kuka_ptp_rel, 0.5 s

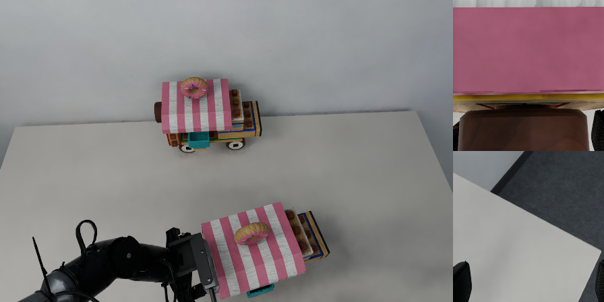R joints -63 33 -20 6 35 -7, 104 -465 165, 37 -63 -68, -85 -52 1, 79. L joints -37 78 -37 -46 33 74, 182 52 109, 10 -56 -83, -97 -22 3, 71. Camera 14 15 800, 54 -3 -84, -5 -100 0

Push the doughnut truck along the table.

R: PTP_REL {A1 0.13, A2 0.02, A3 0.00, A4 -0.13, A5 -0.03, A6 0.23}
R: GRIP(79.3)
L: PTP_REL {A1 -8.72, A2 11.07, A3 -12.30, A4 6.02, A5 -3.87, A6 -12.83}
L: GRIP(72.1)
